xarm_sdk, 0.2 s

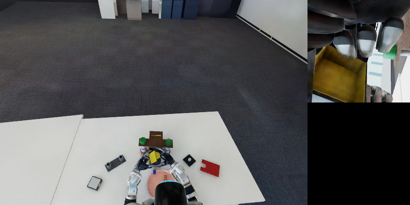R 285 25 227, -24 96 17, -96 -21 -19, 75, tips -23 -49 125, -21 -146 121, -1 -82 78, 13 -84 73, 29 -89 66. L 284 39 208, 15 -96 23, 96 19 20, 65, tips 14 50 136, 13 132 134, 20 80 82, 32 83 75, 44 86 63. Camera -127 66 1125, 68 -3 -73, -1 -100 3
right.set_servo_cartesian([285.1, 25.2, 227.3, -48.7, 75.5, 54.5])
right.set_gripper_position(741)
right.move_thumb(-22.7, -48.6, 125.4)
right.move_index(-21.5, -145.8, 121.2)
right.move_middle(-1.3, -82.2, 77.7)
right.move_ring(13.1, -84.3, 73.3)
right.move_little(28.5, -88.5, 66.4)
left.set_servo_cartesian([284.4, 38.6, 207.8, 39.9, 72.2, -40.1])
left.set_gripper_position(640)
left.move_thumb(14.4, 49.8, 136.1)
left.move_index(12.9, 131.6, 134.5)
left.move_middle(19.5, 80.1, 82.4)
left.move_ring(32.2, 82.6, 74.5)
left.move_little(44.3, 85.5, 63.1)

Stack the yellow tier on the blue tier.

right.set_servo_cartesian([283.8, 28.1, 228.2, -48.7, 75.7, 54.5])
right.set_gripper_position(358)
right.move_thumb(-20.2, -55.8, 126.7)
right.move_index(-19.2, -139.5, 123.4)
right.move_middle(-1.3, -82.2, 77.8)
left.set_servo_cartesian([284.7, 39.0, 207.7, 40.2, 72.2, -39.8])
left.set_gripper_position(218)
left.move_thumb(14.4, 49.7, 136.1)
left.move_index(13.0, 131.6, 134.5)
